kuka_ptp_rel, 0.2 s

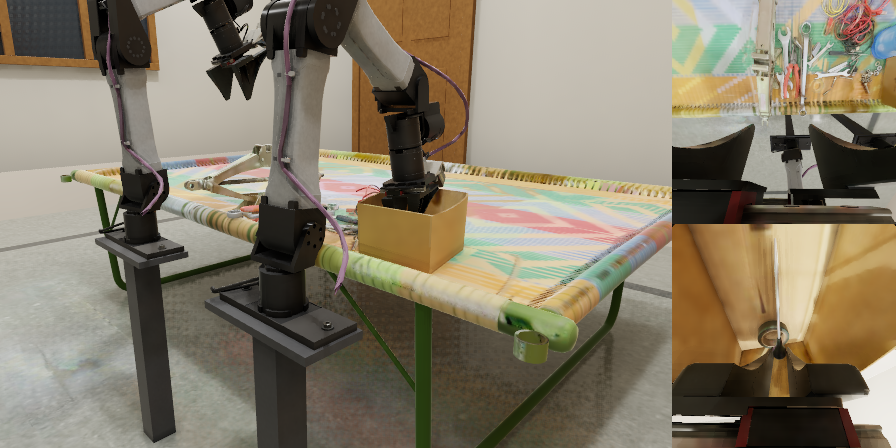R joints 6 96 66 -54 7 -9, 279 -225 59, 10 -11 -99, 26 -96 13, 20. L joints 11 86 110 -88 6 10, 273 271 300, 46 -2 -89, -2 -100 1, 87. Camera -369 -711 283, 68 69 -25, 71 -70 0

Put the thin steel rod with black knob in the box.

R: PTP_REL {A1 -0.04, A2 0.14, A3 0.20, A4 -0.23, A5 -0.03, A6 -0.04}
R: GRIP(34.9)
